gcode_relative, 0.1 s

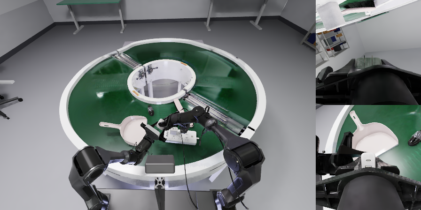R 341 -16 186, 24 80 -56, 85 -45 -27, 28. L 334 -5 161, 84 -53 6, 49 82 30, 47. Camera -126 -11 837, 68 2 -73, -1 -100 -3

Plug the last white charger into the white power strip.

T1 G91 G1 X0.2 Y-0.7 Z-0.2 A0.0 B0.0 C0.0 S0.0
T2 G91 G1 X-0.6 Y-0.9 Z0.6 A0.0 B-0.3 C0.0 S3.5
